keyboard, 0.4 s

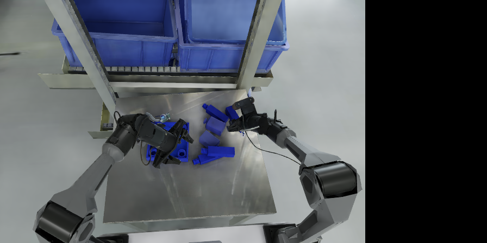R 212 807 458, -22 80 56, -93 0 -36, 45. L -13 689 281, 55 84 3, -52 36 -77, 63. Camera 849, -2 87 49, 100 2 0

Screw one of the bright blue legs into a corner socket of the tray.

R> f10 s1 x1 L> x1
